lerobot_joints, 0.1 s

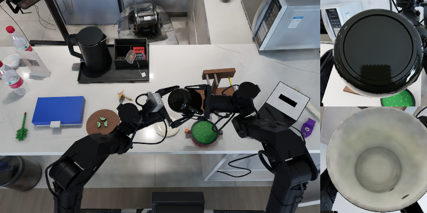R joints 17 116 -64 -56 69 156, 374 -55 276, 6 100 1, -89 6 -45, 87. L joints -37 117 -59 -70 -30 1, 368 -40 286, 40 -91 13, -90 -41 -11, 101. Camera 2 28 918, 48 1 -88, 1 -100 0
{"right_j1.pos": 16.7, "right_j2.pos": 115.9, "right_j3.pos": -64.4, "right_j4.pos": -56.0, "right_j5.pos": 69.0, "right_j6.pos": 155.5, "right_grip.pos": 86, "left_j1.pos": -36.5, "left_j2.pos": 117.5, "left_j3.pos": -59.0, "left_j4.pos": -69.9, "left_j5.pos": -30.4, "left_j6.pos": 1.2, "left_grip.pos": 100}

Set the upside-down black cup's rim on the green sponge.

{"right_j1.pos": 16.7, "right_j2.pos": 115.9, "right_j3.pos": -64.4, "right_j4.pos": -56.0, "right_j5.pos": 69.0, "right_j6.pos": 155.5, "right_grip.pos": 45, "left_j1.pos": -36.4, "left_j2.pos": 117.4, "left_j3.pos": -59.0, "left_j4.pos": -69.6, "left_j5.pos": -30.2, "left_j6.pos": 1.6, "left_grip.pos": 96}
